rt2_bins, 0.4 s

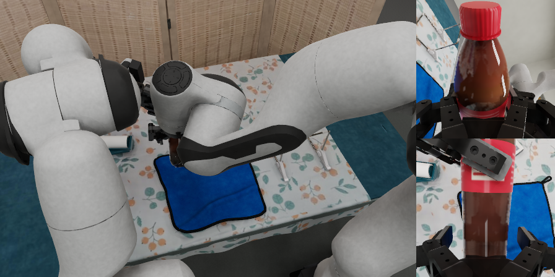R 394 69 230, 34 -6 -94, -15 -99 1, 85. L 471 55 256, -54 -83 -15, -32 3 95, 52. Camera -182 154 954, 60 -17 -78, -27 -96 0

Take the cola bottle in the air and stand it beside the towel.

0 121 129 147 128 128 128 1 129 128 128 128 127 129 219
